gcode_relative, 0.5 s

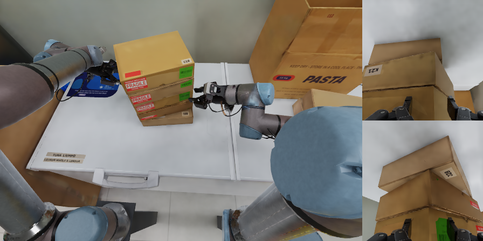R 527 -3 179, 35 79 -50, -91 41 0, 55. L 613 332 181, -5 -87 -49, 100 -5 0, 56. Camera 63 12 769, 49 5 -87, 6 -100 -2

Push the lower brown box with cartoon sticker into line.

T1 G91 G1 X11.9 Y19.8 Z-47.2 A-0.2 B-0.1 C4.6 S55.6
T2 G91 G1 X-10.1 Y-26.0 Z-46.7 A-0.1 B0.1 C0.0 S55.6
